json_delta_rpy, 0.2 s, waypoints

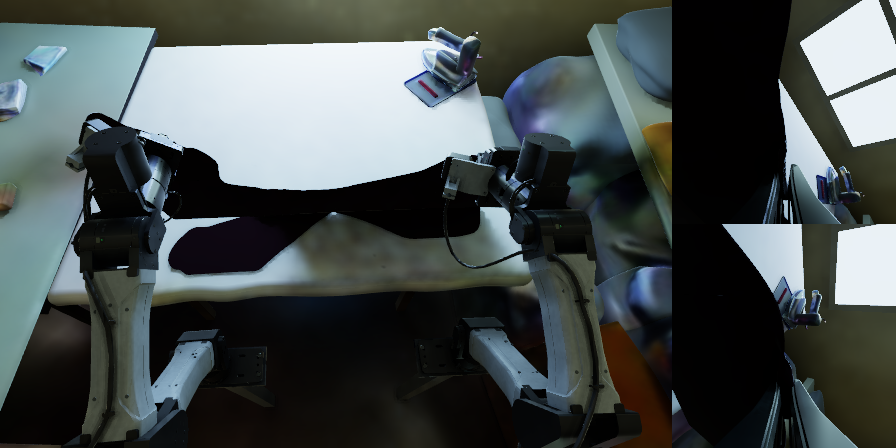R 288 -268 335, 87 3 -49, 49 -9 86, 8. L 297 292 399, 93 12 -35, 36 -51 78, 8. Camera -148 29 908, 48 -3 -88, -5 -100 1

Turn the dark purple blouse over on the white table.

{"right": {"position": {"x": -6.0, "y": 0.2, "z": -5.8}, "rotation": {"roll": -0.6, "pitch": 1.4, "yaw": 0.5}, "grip": 0.00}, "left": {"position": {"x": -4.7, "y": -2.0, "z": -7.4}, "rotation": {"roll": -0.2, "pitch": 1.8, "yaw": -0.6}, "grip": 0.00}}
